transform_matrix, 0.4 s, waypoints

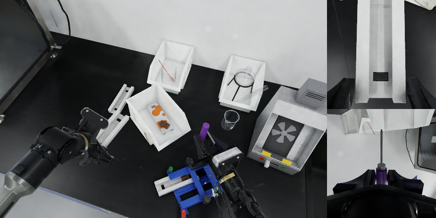R 476 -40 188, 74 67 2, -67 74 8, 18. L 357 261 177, 39 5 -92, -22 -96 -15, 47. Camera 171 -8 790, 51 16 -84, 30 -95 1
right matrix: -0.043 -0.670 0.741 0.476 0.075 0.738 0.671 -0.040 -0.996 0.084 0.019 0.188; gripper: 0.018
left matrix: 0.896 -0.222 0.386 0.357 -0.261 -0.964 0.051 0.261 0.361 -0.146 -0.921 0.177; gripper: 0.047

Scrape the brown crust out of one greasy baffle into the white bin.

right matrix: -0.053 -0.640 0.767 0.433 -0.050 0.769 0.638 -0.068 -0.997 -0.005 -0.073 0.158; gripper: 0.000
left matrix: 0.938 0.007 0.346 0.325 -0.040 -0.991 0.128 0.274 0.344 -0.134 -0.929 0.166; gripper: 0.004
